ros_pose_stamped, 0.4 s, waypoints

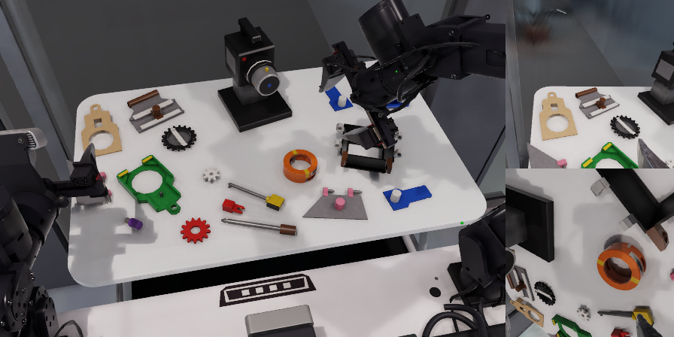R 285 -166 150, 47 31 -83, -78 -29 -55, 76. L 243 257 177, 97 -22 -14, -20 -97 16, 88. Camera -271 78 698, 64 -12 -76, -19 -98 0
right_pose: {position: {x: 0.2853, y: -0.1656, z: 0.1496}, orientation: {x: -0.795, y: 0.530, z: -0.117, w: 0.270}}
right_gripper: {position: 0.0763}
left_pose: {position: {x: 0.2431, y: 0.2572, z: 0.1769}, orientation: {x: 0.753, y: -0.025, z: 0.646, w: 0.125}}
left_gripper: {position: 0.0878}

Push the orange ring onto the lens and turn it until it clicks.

right_pose: {position: {x: 0.2883, y: -0.1516, z: 0.1244}, orientation: {x: -0.689, y: 0.696, z: 0.006, w: 0.204}}
right_gripper: {position: 0.0749}
